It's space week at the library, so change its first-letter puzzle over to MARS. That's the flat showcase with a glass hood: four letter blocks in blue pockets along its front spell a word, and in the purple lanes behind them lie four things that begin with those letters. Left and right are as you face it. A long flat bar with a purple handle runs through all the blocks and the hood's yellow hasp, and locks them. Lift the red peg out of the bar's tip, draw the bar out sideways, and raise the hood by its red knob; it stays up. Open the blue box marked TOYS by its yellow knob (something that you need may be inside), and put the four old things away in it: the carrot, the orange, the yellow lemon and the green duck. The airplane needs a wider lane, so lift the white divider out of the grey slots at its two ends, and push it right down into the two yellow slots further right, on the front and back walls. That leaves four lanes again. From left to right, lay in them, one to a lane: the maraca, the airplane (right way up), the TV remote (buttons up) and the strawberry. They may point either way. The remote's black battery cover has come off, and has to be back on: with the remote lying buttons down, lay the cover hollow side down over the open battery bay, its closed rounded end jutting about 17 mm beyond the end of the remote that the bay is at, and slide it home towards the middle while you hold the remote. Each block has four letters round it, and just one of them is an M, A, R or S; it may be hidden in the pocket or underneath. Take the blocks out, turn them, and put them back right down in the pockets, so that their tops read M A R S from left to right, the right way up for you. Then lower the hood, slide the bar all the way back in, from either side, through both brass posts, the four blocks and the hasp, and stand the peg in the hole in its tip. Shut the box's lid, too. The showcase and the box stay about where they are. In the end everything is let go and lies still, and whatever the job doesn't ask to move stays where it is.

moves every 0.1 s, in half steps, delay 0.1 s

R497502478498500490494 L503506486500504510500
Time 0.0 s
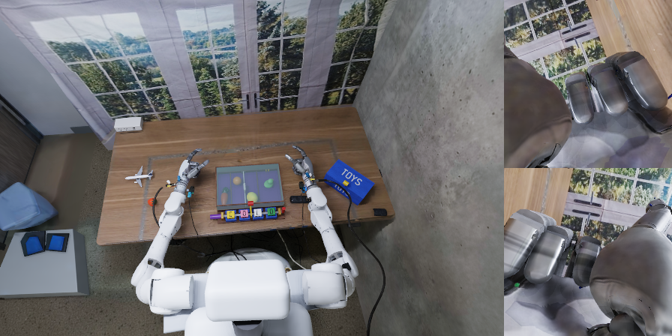C559 R544802450413489549461454420094e583776304 L440799441589500545458538583093e404777297

R496506458499500482494 L503510472499508518500
R490514417498500466486 L506518448501514532489
R489522389494500456488 L511526432500520542489
R482522363494498448482 L512530422498522548488
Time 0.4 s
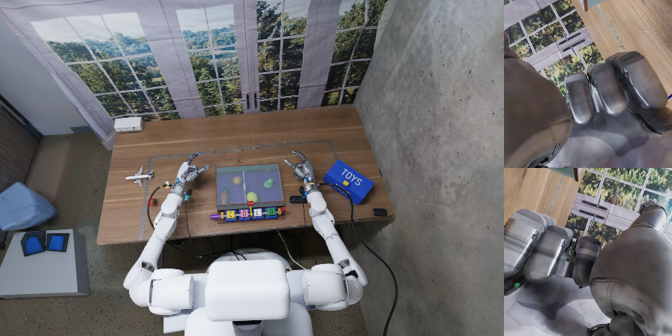C559 R543803440414504550452461422078e590774295 L441801434591516538458530586085e398773293

R481524351493498442487 L516532417498524552492
R477526345493498442482 L518530413500526552489
R475524345493498440486 L516530413500526550493
R475524355490498446484 L516530415498524550490
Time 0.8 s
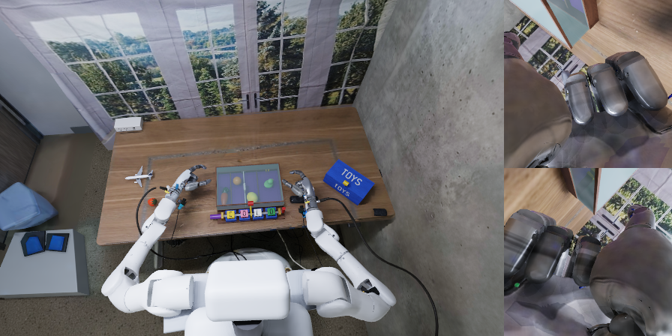C559 R541807414424541551438481424050e605763277 L443807418584550523465516592067e385763286

R474520365492498452489 L516528415498524552492
R481516397494498464492 L518526413500524552489
R481514423495496474500 L518526413500524550492
R490508459497498486500 L520528417498524548490
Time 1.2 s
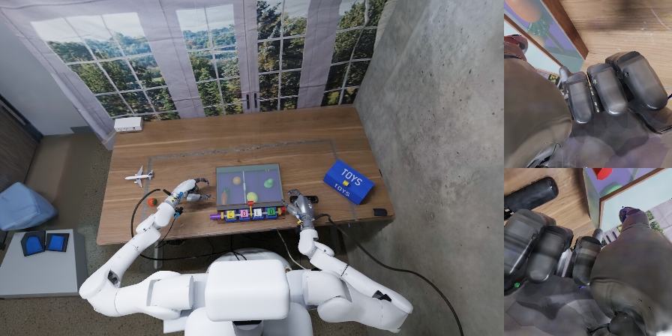C559 R538810391441564549435498424032e612754270 L444814401561578511477505597051e376749281

R493504484 L518526421498524546493
L515518439498518534495e493478484
L514514453499512524500e501502478
Re494504490 L509504476500504510500
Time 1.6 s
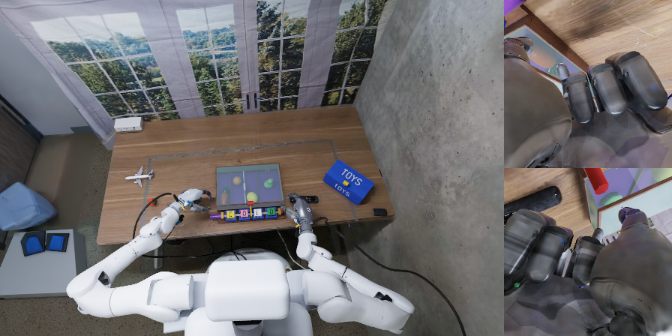C559 R537811388443567548435500424031e612753269 L447819388537593503490500600040e372739280

Re494504490 L506498490
hold
hold
hold
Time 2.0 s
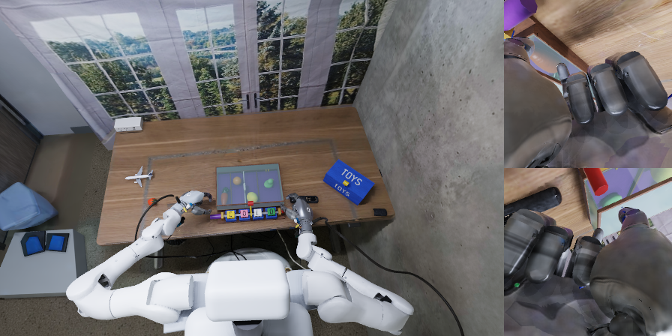C559 R537811388443567548435500424031e612754268 L448819386534594503491500600039e372739278

hold
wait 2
R498516490
R499532478
R499550472
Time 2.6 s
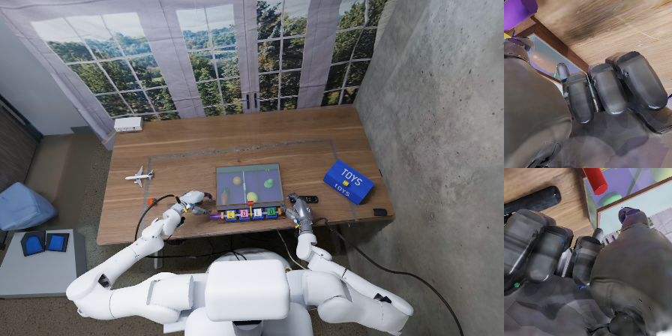C559 R537811387443567548436501424031e612754267 L448819386534594503491500600039e372739278

R499554474
R499546486
R500538494e483520485
R500518500e487514487
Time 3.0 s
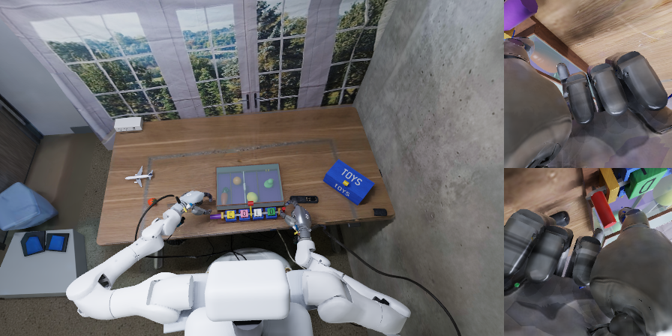C559 R537820383443567548436500423031e610756265 L448819386534594503491500600039e372739278

R502510498
R502502500500500502470
R502502500502500500470
R504504500500500500490
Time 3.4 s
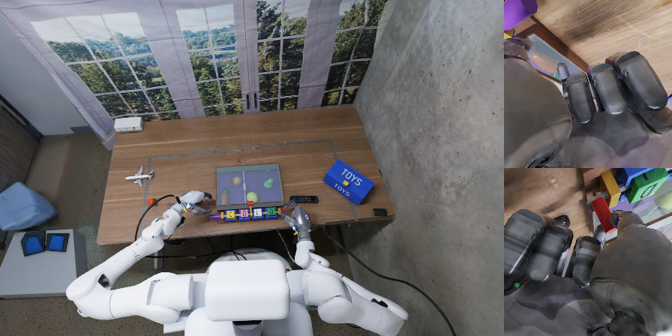C559 R536821383443567548436500423013e609757264 L448819386534594503491500600039e372739278

R504504500500500500490
R502502500500500500490
hold
hold
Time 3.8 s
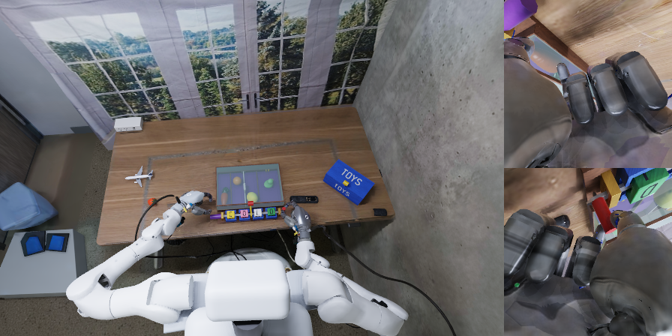C559 R536821383442566548436500423013e609757264 L448819386534594503491500600039e372739278

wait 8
R502480500
R502458500
R508442498498496490490
R514438497497490480490
R518444493494480466490
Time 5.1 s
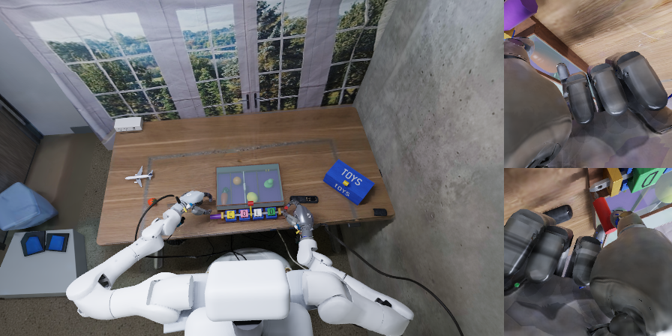C559 R539816382446571546436502423013e612752265 L448819386534594503491500600039e372739278

R524452493492474456490
R524462509492472450490
R521470525490470450490e525436577
R520472541492470450490e514446583
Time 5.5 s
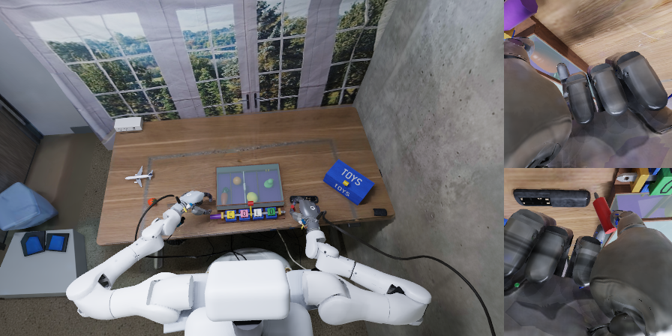C559 R547811383470591529456514411013e620736278 L448819386534594503491500600039e372739278

R520472549492472450490
R518480553490472448490
R519478561492472450490
R521488565490472450490
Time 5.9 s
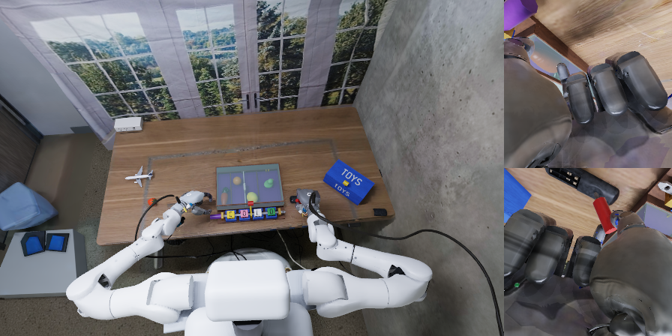C559 R553809390498598520477519405013e621731291 L448819386534594503491500600039e372739278

R523496567488474447490
R519506569490476450490e474556547
R515514573490474454490
R510536579488476455490
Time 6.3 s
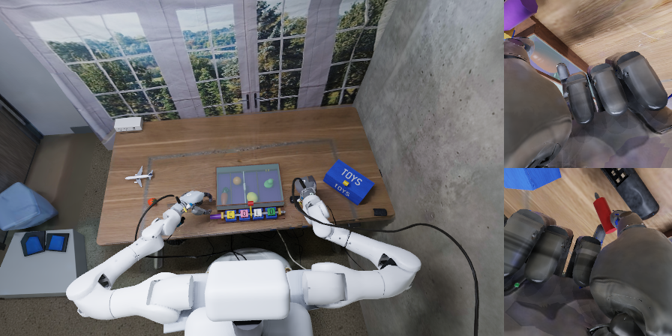C559 R560811402533593515502515401013e618738300 L448819386534594503491500600039e372739278

R512548589490476454490
R502562588492480462490
R496568584493482470490
R491562562493488480490
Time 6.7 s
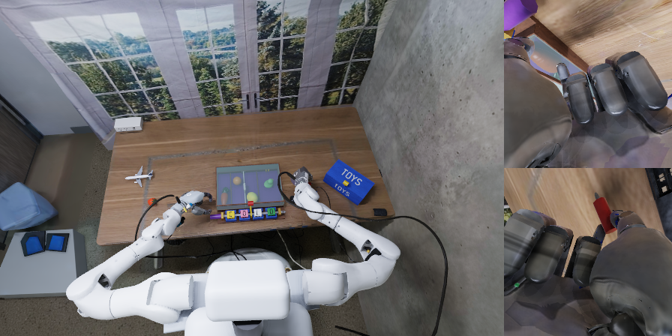C559 R565822419558580515520504402013e609749312 L448819386534594503491500600039e372739278

R490550542495492486490
R487540521498494494490
R486540505
R488524499
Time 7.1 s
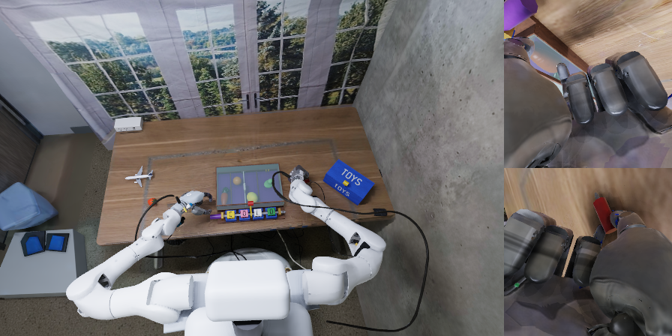C559 R565833426565575516525499403013e602754318 L448819386534594503491500600039e372739278

R488510495
R488502497
R488502497
R488502495
R488502495
R488502495
R490502496
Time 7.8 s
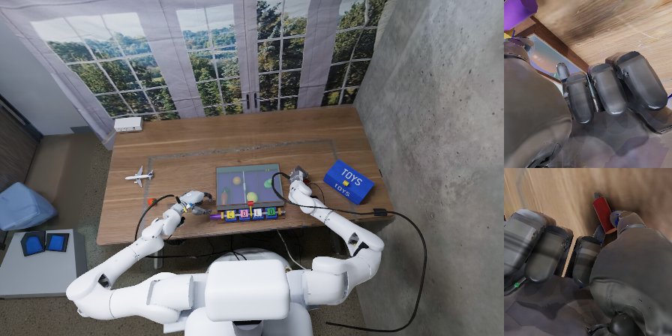C559 R565835426564575516525500403013e601755319 L448819386534594503491500600039e372739278

R492502498
R496502498
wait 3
R500502498500500500516 L507514482
R500502498500500500516 L516528463
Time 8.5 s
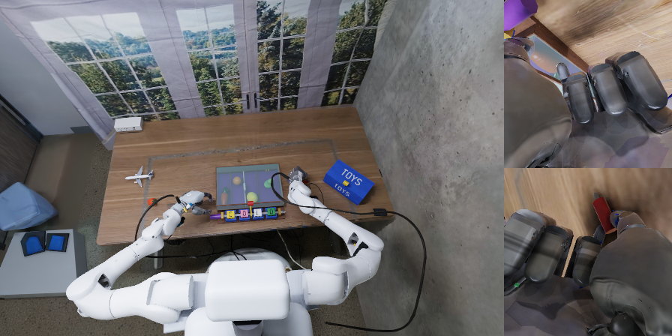C559 R564835426564575517526499403013e601755319 L448819386534594503491500600039e372740278

R500500500500500500511 L520544449
L522550447e516536459
L514546465e520546463
L505540484
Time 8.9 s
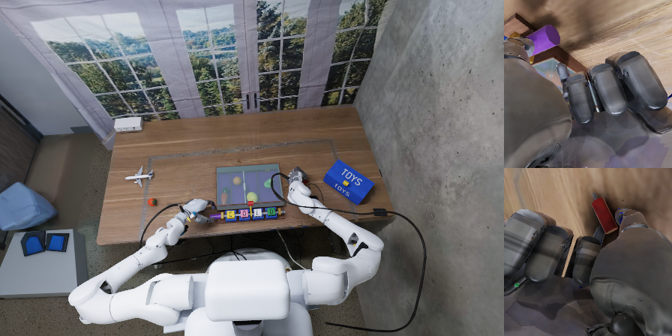C559 R564835425564575516526499403023e601755319 L451826377534594503492499600039e374743273

R500474502 L494522500500500500462
R500448502 L498510500500500500462
R492414500504492500505 L498502502500500500483
R484390499506486498505 L500502500500500500483
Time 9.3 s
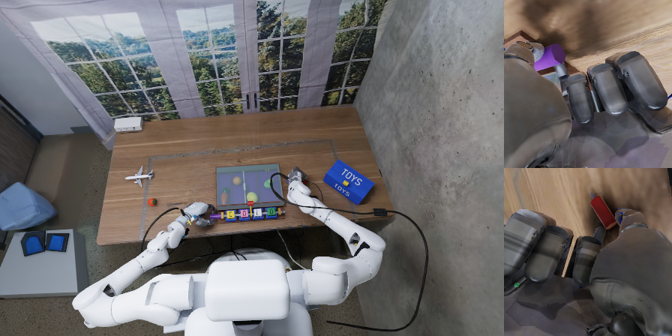C559 R562831423564575516527497404024e603752318 L451830376534594503492500600020e375747271

R469374487506476498510 L500502500500500500483e506514490
R455364480508470500508 Le509514488
R441374469508460498508
R430392461508452498506
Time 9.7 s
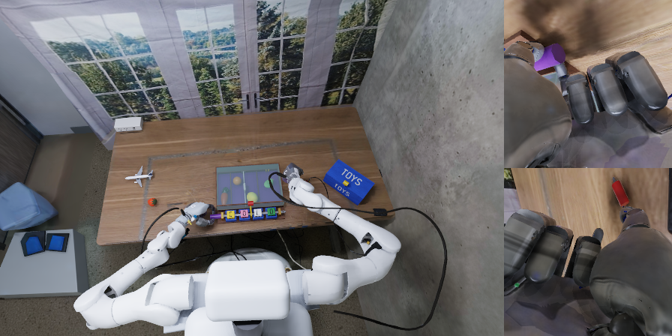C559 R552810417559576529546498411035e610742316 L452830376534594503492500600020e376748270

R416426448508444498500
R412450446508442496500
R409476440506440496500
R407484442506440498500
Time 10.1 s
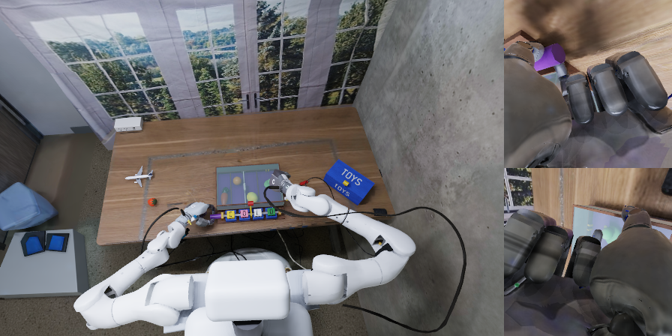C559 R533799405542574552578500437038e616734312 L451830376534594503492500600020e376748270

R407492438506440498500e500506496
R407494440506440498500e492518506
R405506442504442500500
R406514446504444500500
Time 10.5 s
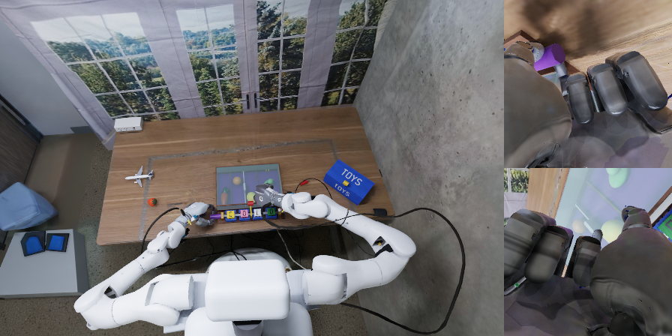C559 R513799390516572567597500477038e615734313 L451830376534594503492500600020e376748270

R426520463504458500500
R443522477504470500500
R468528503504482500500 Le504508494
R485532521502492500500 Le504508494
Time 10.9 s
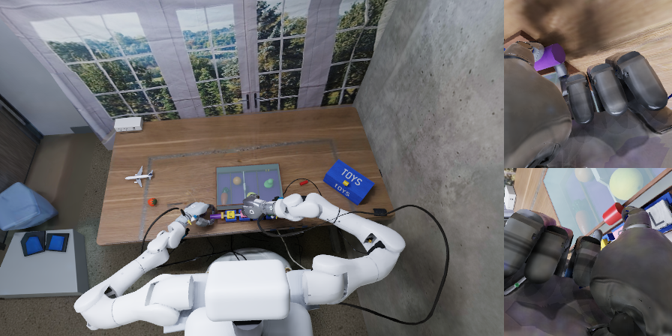C559 R498805381496571570600500506038e611740317 L451830376534594503492500600020e376748270

R496534534
R498532534
R501516524502502500483
R501502514502502502483
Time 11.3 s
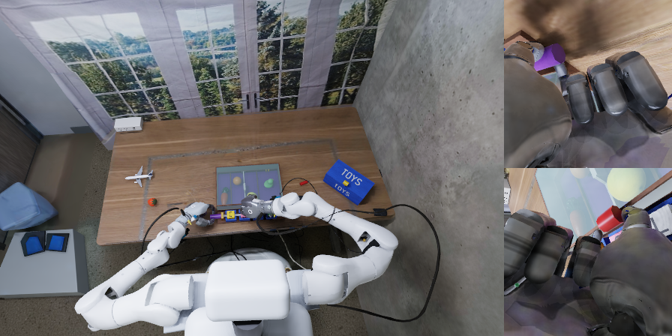C559 R497812385494571570600499509035e608744319 L451830376534594503492500600020e377749269

R502494510502502502494
R502492510
R500492510
R500492510
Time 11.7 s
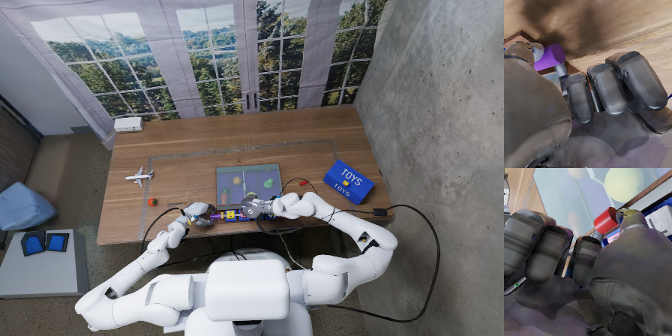C559 R497812385494572570600500509025e608744319 L451830376534594503492500600020e377749269

R500492510
R500494510
R500494510
R500492510
R502492510
R500494510
R500494510
R500494510
R500494510
R502494510
R500494510
R500494510
R502494510
R502494510 L486500499
R500494510 L472500499
R500494510 L462500498
R502494510 L460500498
R502494510 L456500498
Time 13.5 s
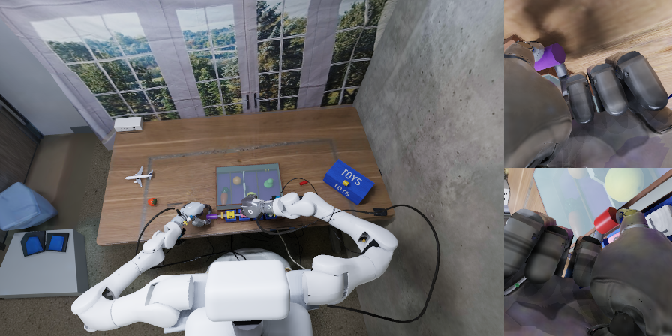C559 R497812385494572570600500509025e608744319 L446830376535594503492500600020e376746268

R500494510 L454500496e499488484
R500494510 L448500496e499492480
R502494510 L444498497
R502494510 L438496497
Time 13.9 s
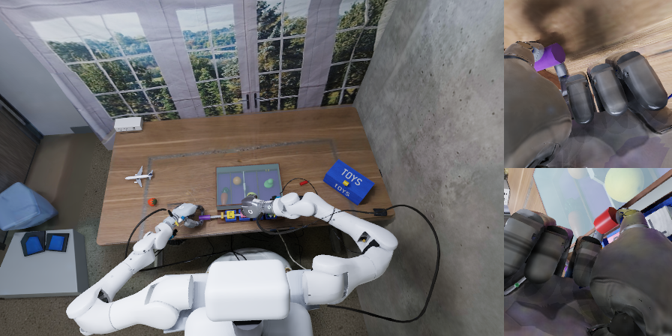C559 R497812385494572569600500509025e608744319 L437830375534594502492500600020e375743266

R500494510 L434494499
R500494510502502500519 L432494499e501496482
R502494510502502500519 L434492499e505502480
R502496504502500500508 L430490499
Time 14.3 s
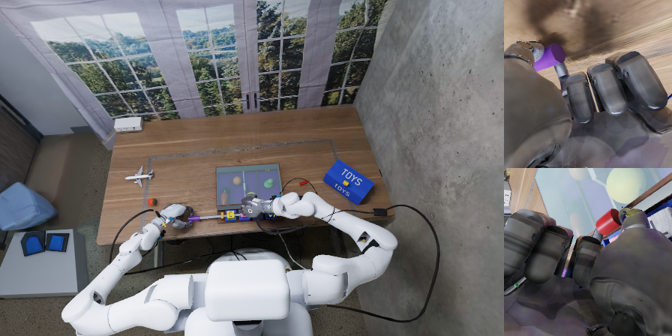C559 R497812386494571570600500508035e608744319 L423831374534594502492501600020e374740264

L424490501
R504500500 L420488500
L418488500
R503482486 L414488500e502508504
